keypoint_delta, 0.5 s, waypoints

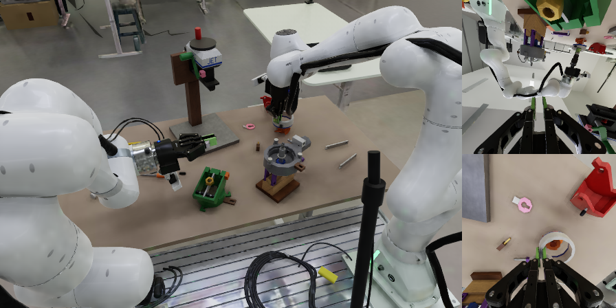R 181 762 1064, 1 100 1, 71 -1 71, 9. L -55 606 746, 94 -7 33, -31 22 93, 19. Camera 834, 0 66 75, 100 0 0

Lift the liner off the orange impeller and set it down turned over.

R496439427392455458375475443 L515501506500501501500501501
